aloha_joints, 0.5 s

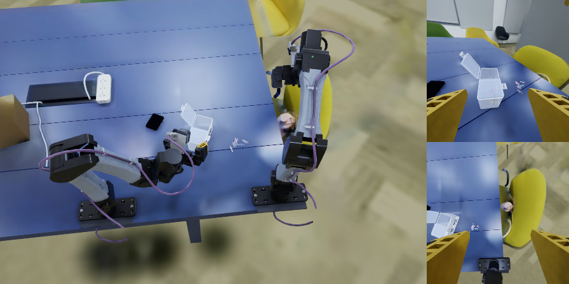R joints -13 77 98 -83 -6 -10, 275 -356 305, 48 0 -88, -2 -100 -1, 93. L joints -80 80 24 38 -46 -23, 175 -7 143, 82 -53 -22, -51 -85 15, 92. Camera -470 -26 1196, 51 -5 -86, -9 -100 0
[-1.400, 1.405, 0.424, 0.655, -0.797, -0.396, 0.99, -0.233, 1.346, 1.712, -1.452, -0.110, -0.176, 1.00]

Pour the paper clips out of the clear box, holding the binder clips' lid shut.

[-1.416, 1.396, 0.424, 0.655, -0.797, -0.396, 1.00, -0.233, 1.346, 1.712, -1.452, -0.110, -0.176, 1.00]
